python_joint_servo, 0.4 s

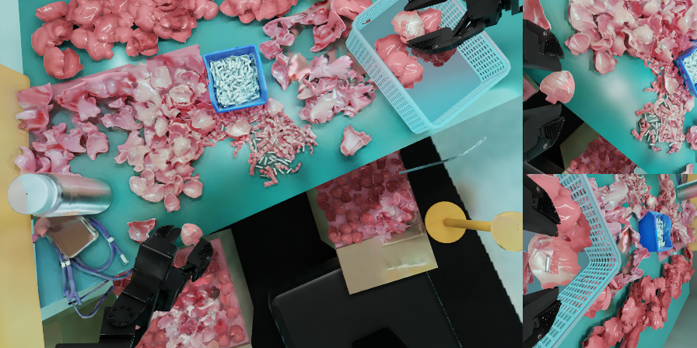R joints -79 -31 65 -20 -33 0 78, 667 -274 70, 30 74 -60, 93 -37 0, 65. L joints -107 84 -100 -117 69 57 -28, 445 319 67, 35 -39 -85, -74 -68 1, 43. Camera 452 155 752, 8 -3 -100, -40 -91 0
right.servo_j([-1.387, -0.536, 1.129, -0.353, -0.582, 0.005, 1.361])
right.gripper.move(0.065)
left.servo_j([-1.869, 1.469, -1.743, -2.042, 1.211, 0.997, -0.483])
left.gripper.move(0.043)

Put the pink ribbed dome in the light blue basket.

right.servo_j([-1.360, -0.501, 0.926, -0.320, -0.398, 0.008, 1.390])
right.gripper.move(0.054)
left.servo_j([-1.871, 1.470, -1.742, -2.042, 1.213, 0.996, -0.483])
left.gripper.move(0.029)
